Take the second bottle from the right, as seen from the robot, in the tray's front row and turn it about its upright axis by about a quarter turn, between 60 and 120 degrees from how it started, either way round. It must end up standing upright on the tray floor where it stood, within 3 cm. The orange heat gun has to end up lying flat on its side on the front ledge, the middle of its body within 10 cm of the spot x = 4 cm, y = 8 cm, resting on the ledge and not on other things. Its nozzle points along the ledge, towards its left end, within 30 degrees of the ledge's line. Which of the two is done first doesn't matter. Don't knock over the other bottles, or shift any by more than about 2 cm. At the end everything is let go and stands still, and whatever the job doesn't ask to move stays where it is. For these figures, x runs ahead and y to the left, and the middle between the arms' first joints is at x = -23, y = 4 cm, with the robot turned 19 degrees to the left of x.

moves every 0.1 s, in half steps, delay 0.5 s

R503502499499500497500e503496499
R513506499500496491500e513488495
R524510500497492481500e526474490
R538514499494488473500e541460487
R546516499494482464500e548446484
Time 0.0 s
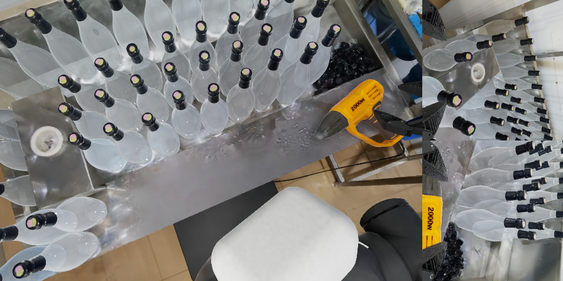C579 R605663310445559559573501568093e628673215 L372629223512558581599500485092e418638138

R551520498493478462500e554434482
R550520500491474457500e556422487
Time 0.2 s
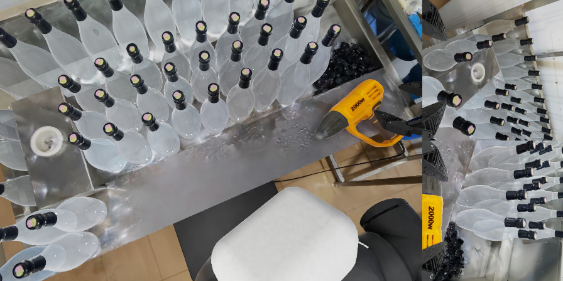C579 R605663310445560559573500568093e628672215 L372629223512558581599500485092e418638138

R549518504490468454500e558412497
R541516507489462456500e556404507
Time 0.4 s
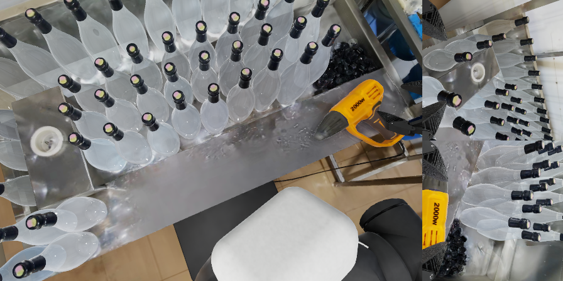C579 R608664310448564556570495571093e631669214 L372629223512558581599500485092e418638138

R531520509488458458500e549400517
R521522511487452459500e542400529
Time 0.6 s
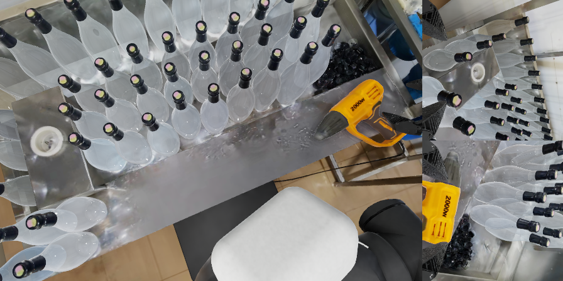C579 R613665310453572551563487576093e636664213 L372629223512558581599500485092e418638138

R509526510485448465500e534404541
R495532511483446469500e527412553
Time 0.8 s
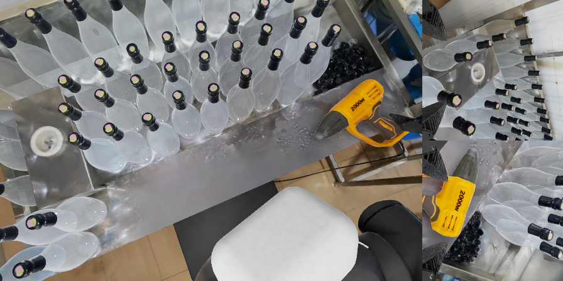C579 R618667311460580544552480583093e642656212 L372629223512558581599500485092e418638138

R483538508483446475500e517422560
R472542503482446481500e509432563
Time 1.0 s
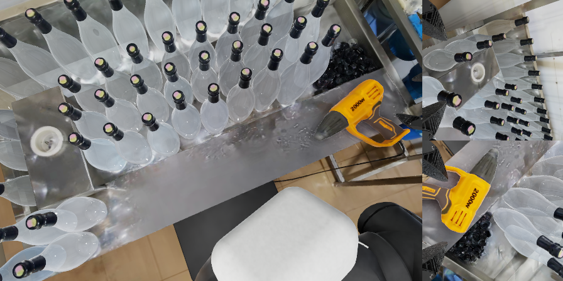C579 R621668312468587536535475590093e647646213 L372629223512558581599500485092e418638138

R468546499482450486500e504444565
R463546495482452490500e498458565
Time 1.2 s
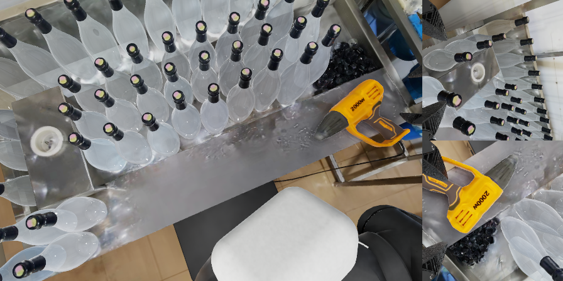C579 R622670313473592530519475595093e651638215 L372629223512558581599500485092e418638138

R463546490485458495500e494470559
R466542487486464498500e493480551
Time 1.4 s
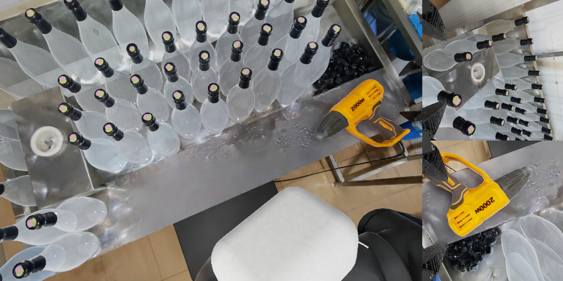C579 R621674315480596518492480598093e654628222 L372629223512558581599500485092e418638138

R471536485487470499500e492488542
R477526488491478500500e493492532
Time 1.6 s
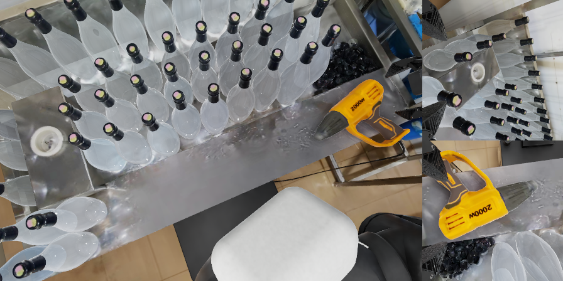C579 R617678315483598508471487595093e655621228 L372629223512558581599500485092e418638138

R486516492494488499500e496496518
R496508498e499498508
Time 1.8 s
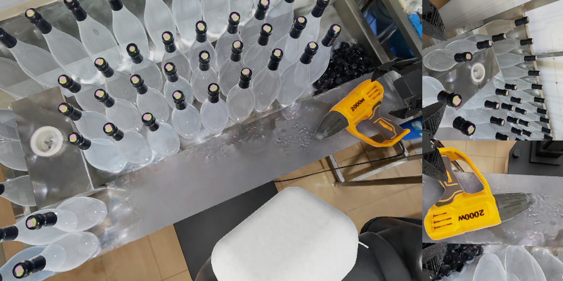C579 R613682315485599500455493589093e655617235 L372629223512558581599500485092e418638138

R500502500
hold
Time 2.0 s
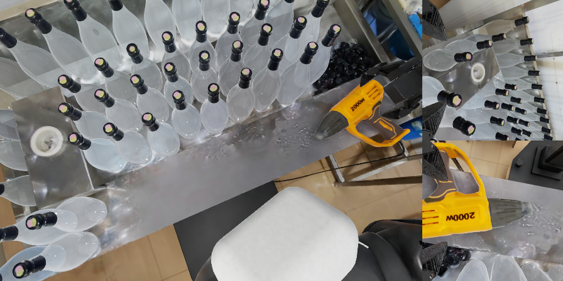C579 R610686313486599494444497583093e654615240 L372629223512558581599500485092e418638138

hold
hold
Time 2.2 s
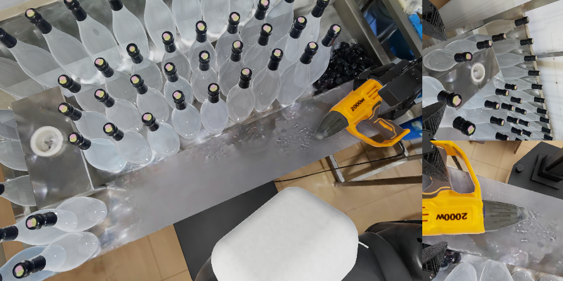C579 R608688312486599490438499579093e653615242 L372629223512558581599500485092e418638138

R499512497
R498524495501498503500
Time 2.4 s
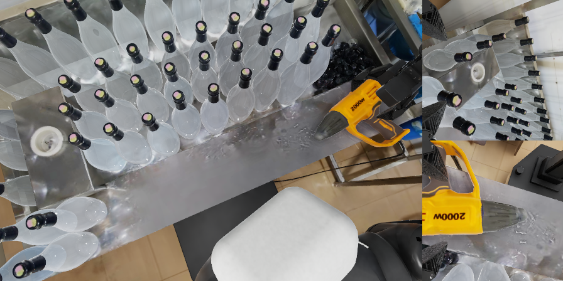C579 R607689312487599489438500578093e653615243 L372629223512558581599500485092e418638138

R498530490
R501526492
R501526494
R498528495
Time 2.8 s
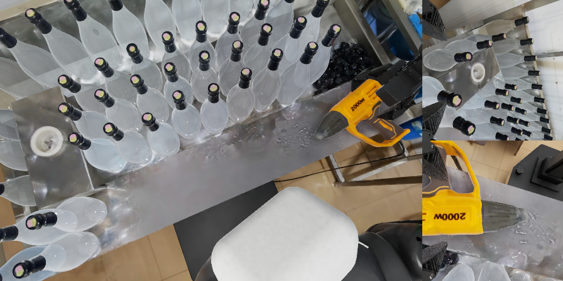C579 R607689312487599489438500578093e653615243 L372629223512558581599500485092e418638138

R496530494
R496530494
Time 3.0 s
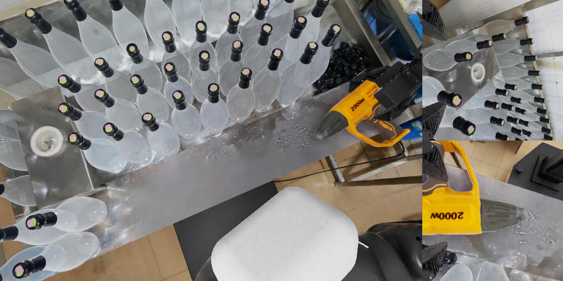C579 R607692312486598490437499578093e653615243 L372629223512558581599500485092e418638138

R496532494
R496532494
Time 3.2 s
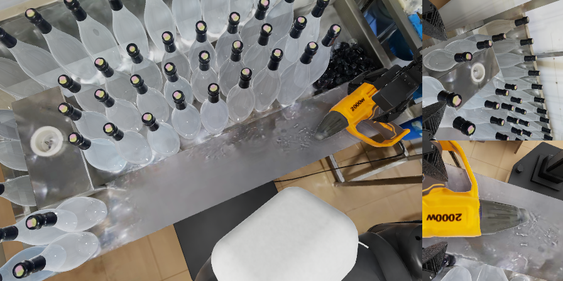C579 R607694311486598490437499578093e653615243 L372629223512558581599500485092e418638138

R496530494
R498528495
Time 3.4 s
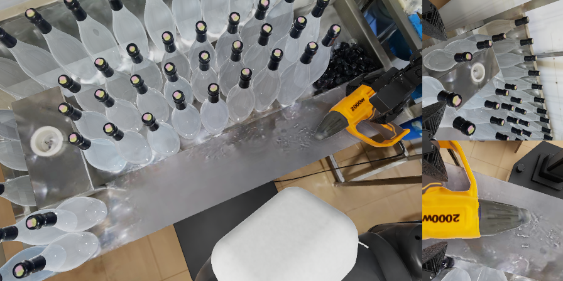C579 R606697311486598490437499578093e653615243 L372629223512558581599500485092e418638138

R498520495
R499512497
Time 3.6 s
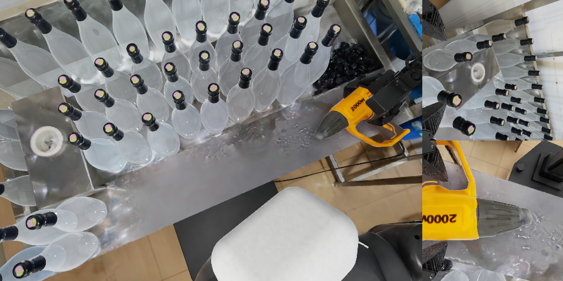C579 R606699311486598490437499578093e653615244 L372629223512558581599500485092e418638138

R501506498498500499460
R501504498498500499460
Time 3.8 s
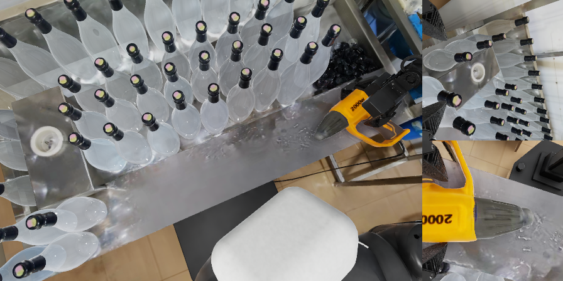C579 R605703310486598490437499578093e653615244 L372629223512558581599500485092e418638138

R502502496500500500460
R502502496500500500460
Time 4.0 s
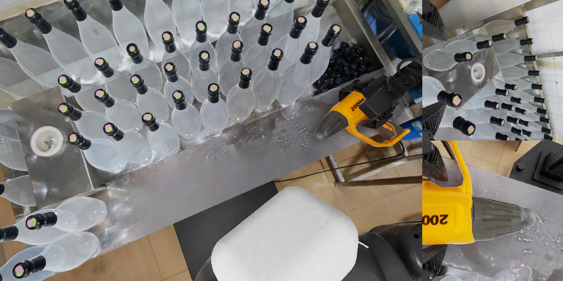C579 R605705310486598490437499578093e653615245 L372629223512558581599500485092e418638138

R503502497498500499460
R503502499498500499460
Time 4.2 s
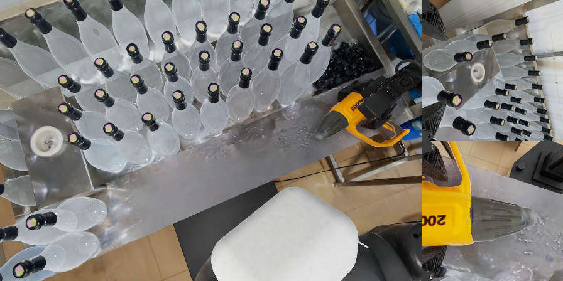C579 R605706310486598490437499578090e653615245 L372629223512558581599500485092e418638138

R501490498
R501478498
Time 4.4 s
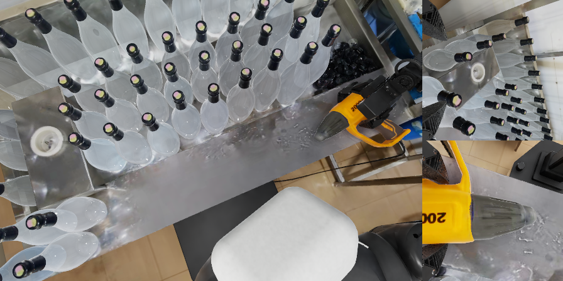C579 R605706310486598489437499578087e653615246 L372629223512558581599500485092e418638138

R485458495
R469442495504504502490
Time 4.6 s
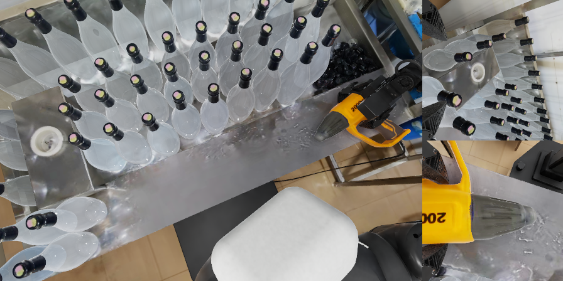C579 R605706310486598490437499578087e653615245 L372629223512558581599500485092e418638138

R446436485504508502490
R433438477504510502490
